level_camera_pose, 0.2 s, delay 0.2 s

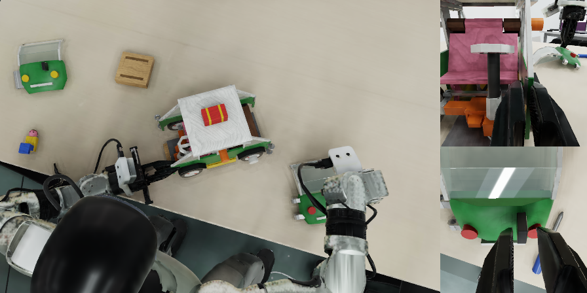R 240 868 161, -2 100 8, 98 1 20, 20. L -96 851 226, 96 -11 27, 27 0 -96, 6. Camera 928, 0 95 30, 100 0 0
R560717290498600508598501520020 L476713306596489527527500404006

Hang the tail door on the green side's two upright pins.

R560718291498599510598500520018 L476713306596489527527500404000
